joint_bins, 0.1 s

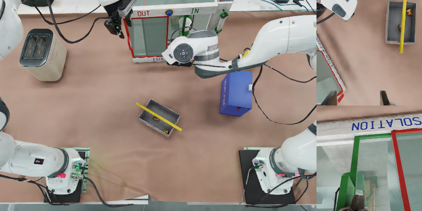R joints -9 46 68 -104 -99 113 -75, 595 -67 220, 71 -5 -70, 8 100 1, 0. L joints -8 6 -25 -90 -8 97 84, 478 170 433, -7 -16 -98, -90 44 0, 55. Camera -50 34 1037, 33 1 -94, -1 -100 -1

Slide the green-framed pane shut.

120 124 130 122 128 132 129 0 128 128 128 128 128 128 128 168
